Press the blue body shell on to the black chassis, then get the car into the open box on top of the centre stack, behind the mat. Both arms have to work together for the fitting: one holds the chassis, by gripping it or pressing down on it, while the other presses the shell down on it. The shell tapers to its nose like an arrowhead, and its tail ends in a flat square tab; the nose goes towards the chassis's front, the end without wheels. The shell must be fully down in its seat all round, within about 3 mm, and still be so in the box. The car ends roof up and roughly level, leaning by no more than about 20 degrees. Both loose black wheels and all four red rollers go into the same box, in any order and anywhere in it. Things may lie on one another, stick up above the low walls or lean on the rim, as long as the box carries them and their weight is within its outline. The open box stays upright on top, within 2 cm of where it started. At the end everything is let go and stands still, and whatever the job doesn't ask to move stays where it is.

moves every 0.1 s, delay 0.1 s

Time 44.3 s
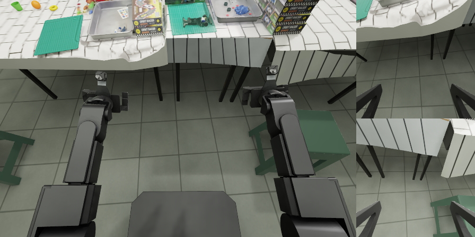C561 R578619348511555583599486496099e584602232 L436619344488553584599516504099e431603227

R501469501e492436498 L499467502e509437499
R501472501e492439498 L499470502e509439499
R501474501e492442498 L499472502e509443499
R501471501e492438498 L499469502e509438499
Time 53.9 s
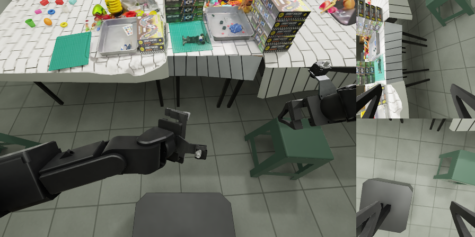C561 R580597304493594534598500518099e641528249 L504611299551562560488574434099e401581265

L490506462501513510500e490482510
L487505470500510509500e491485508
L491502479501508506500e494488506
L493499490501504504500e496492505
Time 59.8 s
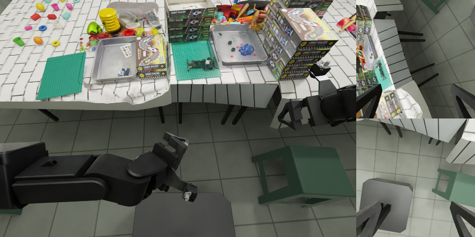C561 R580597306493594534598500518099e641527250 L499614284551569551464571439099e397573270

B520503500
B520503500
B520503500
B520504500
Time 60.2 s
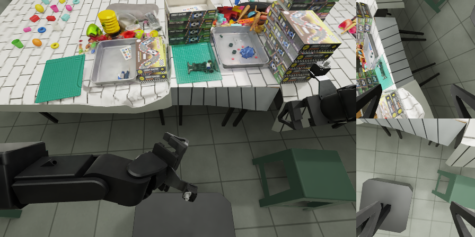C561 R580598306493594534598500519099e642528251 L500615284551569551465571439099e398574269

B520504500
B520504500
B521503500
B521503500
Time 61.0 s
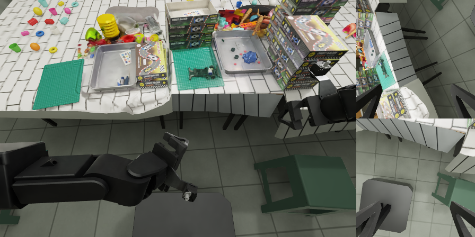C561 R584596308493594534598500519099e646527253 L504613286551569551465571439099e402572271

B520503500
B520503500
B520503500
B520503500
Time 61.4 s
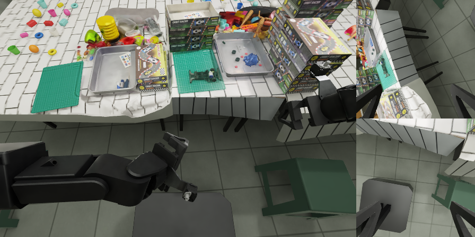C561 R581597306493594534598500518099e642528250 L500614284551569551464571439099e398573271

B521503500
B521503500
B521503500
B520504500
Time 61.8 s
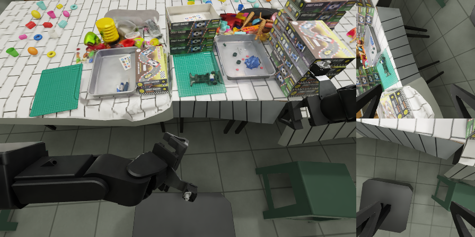C561 R578594309493594534598500519099e639524254 L497611287551569551465571439099e395570273

B520504500
B520504500
B520503500
B520503500
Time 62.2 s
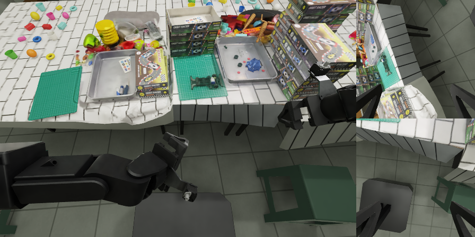C561 R582596307493594534598500518099e644526251 L502613285551569551465571439099e400572271

B520503500
B520503500
B520503500
B521503500
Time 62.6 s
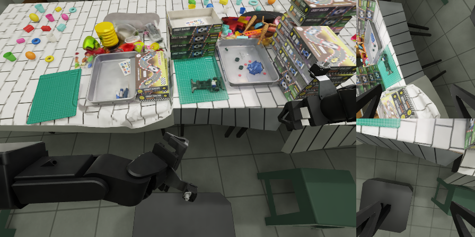C561 R581596306493594534598500518099e643527250 L501613284551569551465571439099e399572270

B521503500
B521503500
B520503500
B520503500
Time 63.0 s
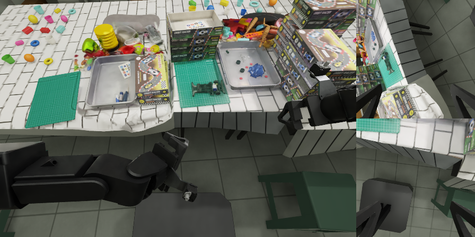C560 R580594306493594534598500519099e641525251 L499611284551569551465571439099e397570269

B520503500
B520503500
B520503500
B520503500
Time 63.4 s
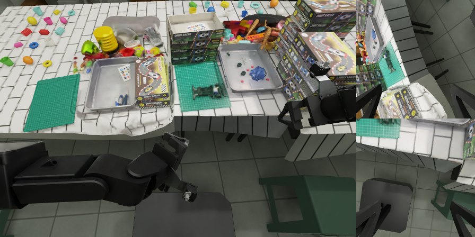C561 R582599305493594534598500519099e644530250 L502616282551569551465571439099e400575268

B520504500
B520504500
B521504500
B521503500
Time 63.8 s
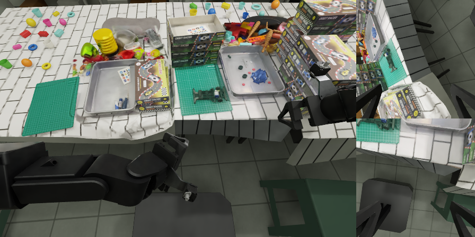C561 R580596305494594534598500518099e641526249 L499612284552569550464571439099e397572270

B521503500
B521503500
B520503500
B520503500
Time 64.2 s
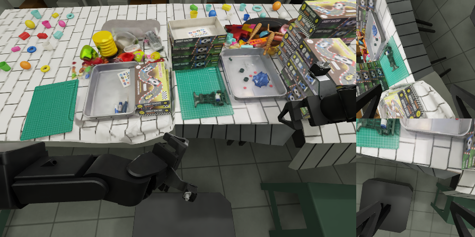C561 R583597306493594534598500519099e644527250 L502614284551569551465571439099e400573269

B520503500
B520503500
B520503500
B520503500
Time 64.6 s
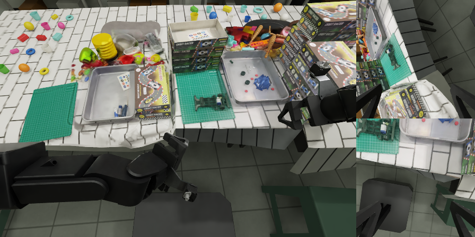C562 R578593306493594534598500518099e640524250 L498610283551569551465571439099e396570269

B520503500
B520503500
B520503500
B521503500
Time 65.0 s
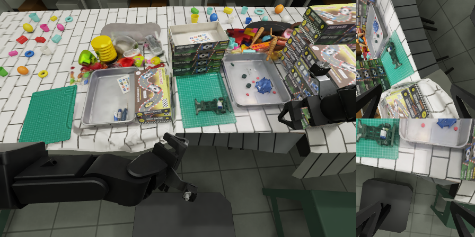C561 R581594306493594534598500519099e642525250 L500611283551569551465571439099e398571269

B521503500
B521504500
B520504500
B520504500
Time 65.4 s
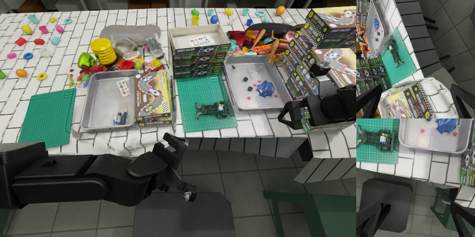C560 R576597304494594534598500518099e637528249 L495614283552569550464571439099e393573270

B520503500
B520503500
B520503500
B520503500
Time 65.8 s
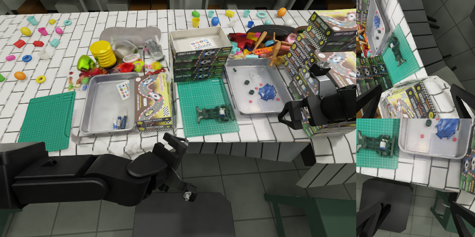C561 R580595306493594534598500519099e642526251 L500612284551569551465571439099e398571270

B520503500
B521503500
B521503500
B521503500
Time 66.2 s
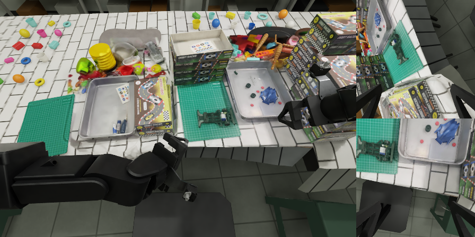C561 R582597305493594534598500519099e643527249 L501613282551569551465571439099e400573268

B521503500
B520503500
B520503500
B520503500
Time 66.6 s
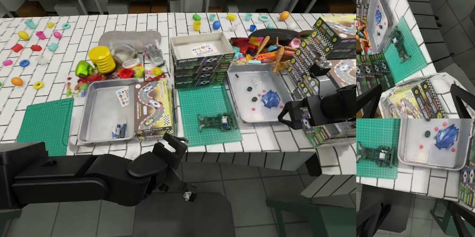C560 R583596308493594534598500518099e644526253 L502613286551569551465571439099e400572273

B520503500
B520503500
B520504500
B520504500
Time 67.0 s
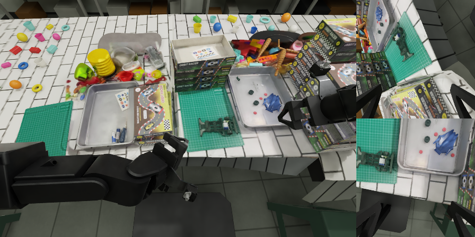C561 R581596304493594534598500518099e642527249 L500613283551569551464571439099e398572269

B520504500
B521503500
B521503500
B521503500
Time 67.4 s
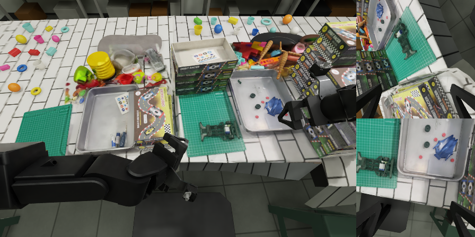C561 R582599309493594534598500519099e644529254 L502616287551569551465571439099e400575272

B520503500
B520503500
B520503500
B520503500
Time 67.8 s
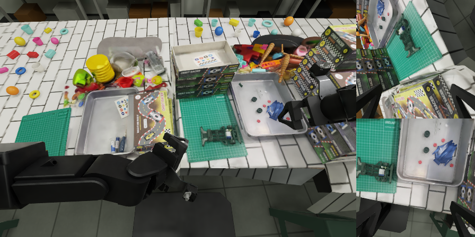C560 R584594310493594534598500519099e646524255 L503610287551569551465571439099e402570272

B520503500
B520503500
B520503500
B521503500
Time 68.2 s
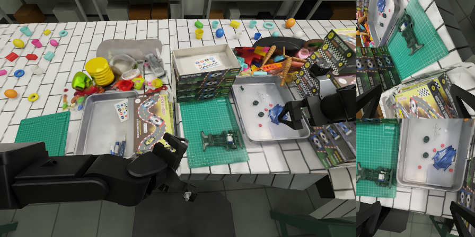C561 R585599304494594534598500518099e646529248 L505616282552569550464571439099e403575269

B521503500
B521503500
B521503500
B520504500
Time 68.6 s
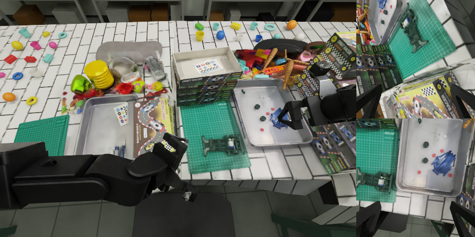C561 R581600305493594534598500518099e643530250 L501616283551569551465571439099e399576269

B520504500
B520504500
B515503500
B510502500
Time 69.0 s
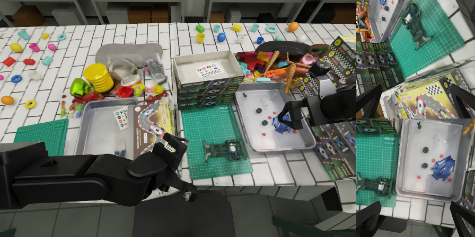C561 R583597306493594534598500519099e644527250 L502613284551569551465571439099e400573269

B506501500
hold
hold
hold
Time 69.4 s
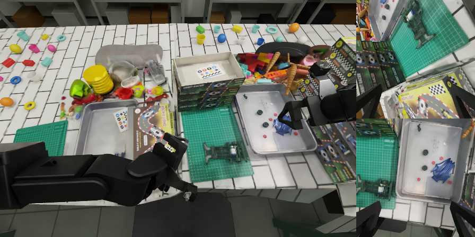C561 R582592308494594534599500517099e643523252 L502609287552569550464571439099e400568274

hold
R507508505501507500476 L506503501500500500460
R514518510501514500476 L511506501500499500460
R517527510499516500489 L519511502501499500460
R516529512499517500500 L523516502500498500460
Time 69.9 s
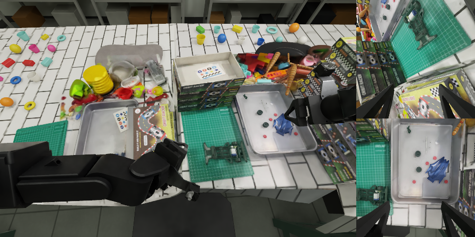C561 R587595310499593536600500504074e643524252 L504609287552569551465572440056e402570275

R518527513500518500500 L524520501499498501460
R517527514500518500500 L525521502499498501468
R518528513500518500500 L526521503499497501488
R517528515500518501500 L526522502499497501500
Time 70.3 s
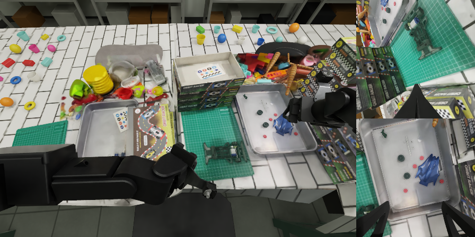C561 R595607316509593536597500476075e640533255 L515615289550568553467572438000e413578276

R518528512500518501500 L524523503500497501500
R517526512500519500500 L521526503500497502500
R514526508499517500500 L517530503499498502500
R509524509500513501500 L515530503
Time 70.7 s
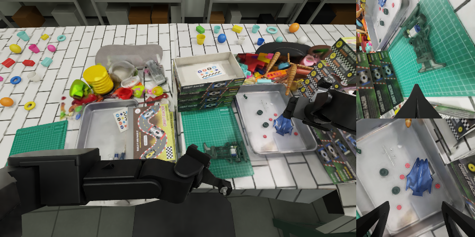C561 R601615320517592534590500455075e638541256 L523621290549568555470572438000e421583276

R506517503500509501500 L507523502
R504517501499504500500 L503517501
R501518501 L502512500
R502519500 L503512499
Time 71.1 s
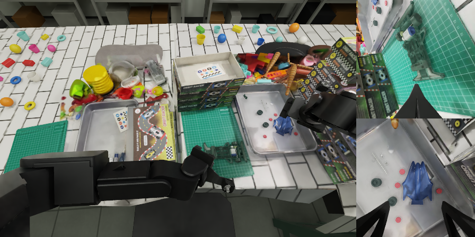C561 R603621322520592533585501447075e635547257 L526628292548569555470571437000e425585275

R502518497 L503510498
R502515498 L503509498
R500513499 L502509498
R500512499 L503509498
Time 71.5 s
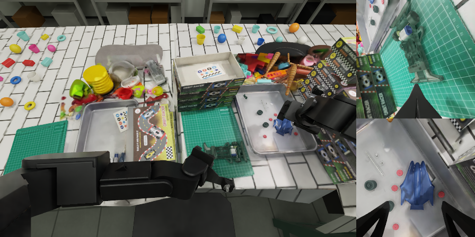C561 R604626322520593533585501447075e634550257 L526630292548569555470571437000e426586275

R500512498 L503508498
R501512498 L503508498
R501510498 L502507498
R500507498 L502506497
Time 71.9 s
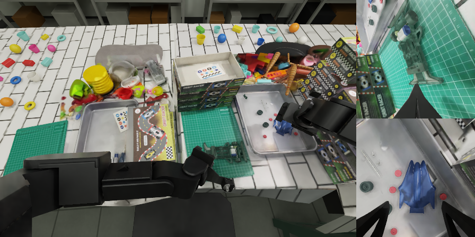C561 R604629322520593532585501447075e634551257 L526631292548569555470571437000e426586275

R499505498 L502504497
R499504499 L502504498
R499504499 L501503498
R499503499
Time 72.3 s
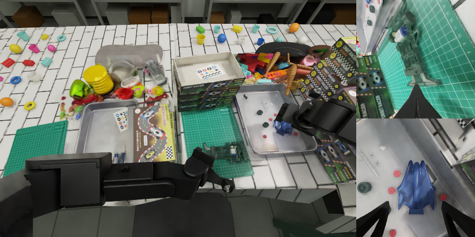C561 R604630322520593532585500447075e633551257 L527632292548569555469571437000e427586275

R499502499
hold
hold
hold
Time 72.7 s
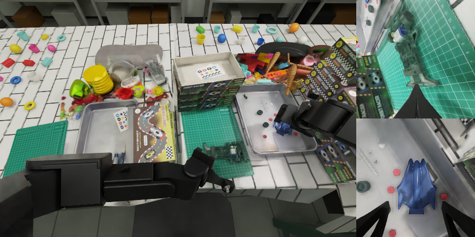C561 R604630322520593532585500447075e633552257 L527633292547569555469571437000e427586275

hold
R501506500 L500507499
R501512500500501500500 L500512498
R502511498 L498513497
R501508500 L498509499
R502506502 L499505501
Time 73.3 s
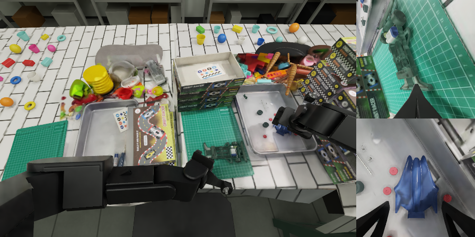C561 R604635322520593531584500446075e632554257 L527637291548569554469571437000e427587273

R501507501 L499505500
R501505500 L500503499
R501504501 L499502499
R501504501 L499502499
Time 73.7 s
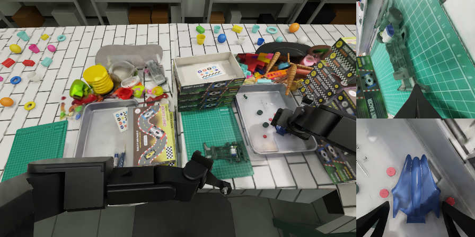C561 R604637322520593532584500446075e631556257 L527638291548569555469571437000e428588273

R500506500 L498503499
R500506500 L497504499
R501502501 L497504499
L497504499
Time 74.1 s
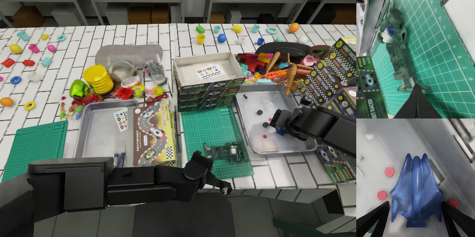C561 R604639322520593532584500446075e631557257 L527638291548568555470572437000e428588273

L497503499
L497503499
L497503499
L497503499
L498503499
L498502499
L498502499
L499502499
R500501499500501500475 L499502499
R500501499500501500475 L499502499
R498501499500500501483 L499502499
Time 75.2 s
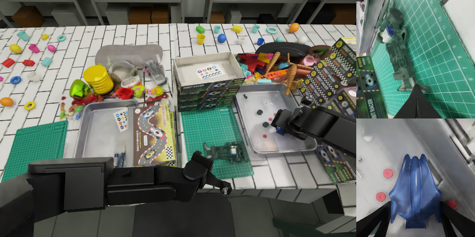C561 R605639322521593532584500445067e631557257 L527638291548568555470572437000e428588273

R498501499500499501484 L499502499
R498500499500499500485 L499502499
R498501497 L499502499
R498485498 L499502499
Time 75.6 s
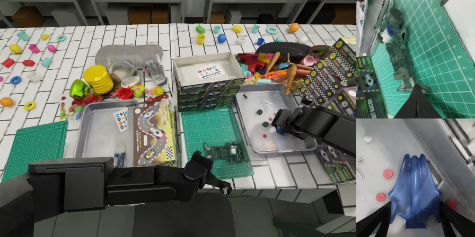C561 R605639323520592532584501445066e631557257 L527638291548568555470572437000e428588273

R498469498 L499502499
R494462503501491501490 L499502499
R497463508502483501490 L499502499
R499468505502481499490 L499502499
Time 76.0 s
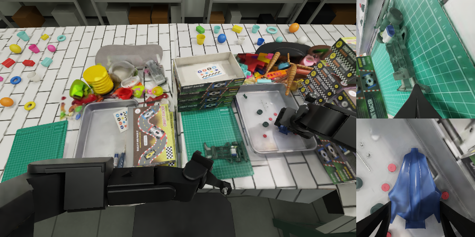C561 R604631322516593532589500454066e634550256 L527638291548568555470572437000e428588273

R500471500501482498490 L499502499
R493472497500481499490 L499502499
R490472497501482500490 L499502499
R487478496501481500490 L499502499
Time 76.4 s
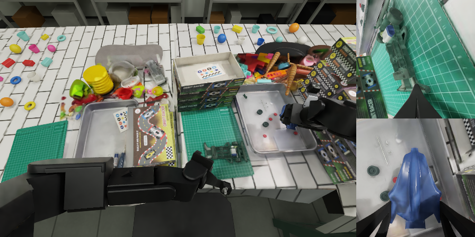C561 R603624322510593535597499475066e638541256 L527638291548568555470572437000e428588273

R486485494500480499490 L499502499
R484490492499481500490 L499502499
R483491492500482500490 L499502499
R482492491500483499490 L499502499
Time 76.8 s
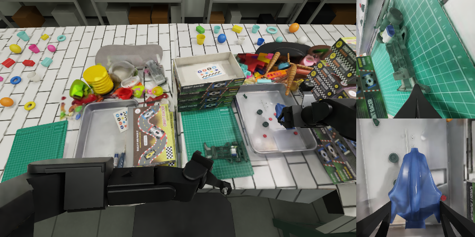C561 R598621320501594535600498502065e640536255 L527638291548568555470572437000e428588273

R480493490500482499490 L499502499
R478493490500482500490 L499502499
R479493489500483500490 L499502499
R480492490500482500490 L499502499
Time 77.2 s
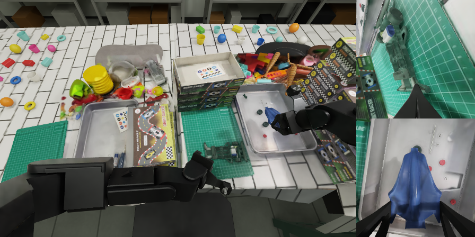C561 R590621316493594534596497527065e640535256 L527638291548568555470572437000e428588273

R479493489500482500490 L499502499
R480492491501483500490 L499502499
R479493489500483500490 L499502499
R479493490500483500490 L499502499
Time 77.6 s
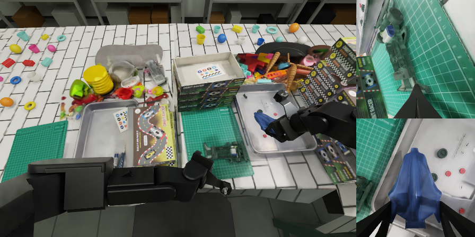C561 R582621312486594530586497550065e640534257 L527638291548568555470572437000e428588273

R476493491500482501490 L499502499
R475493491500482501490 L499502499
R474493492500482501490 L499502499
R473493491500482501490 L499502499
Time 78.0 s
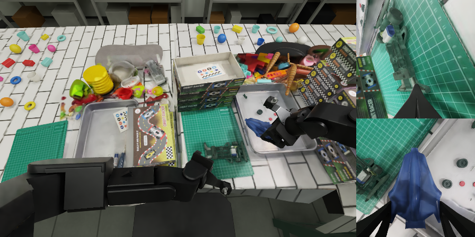C561 R575621308479595524569497572065e639534259 L527638291548568555470572437000e428588273

R474493491500482501490 L499502499
R473493490500481501490 L499502499
R474494491501481500490 L499502499
R474494491501482501490 L499502499
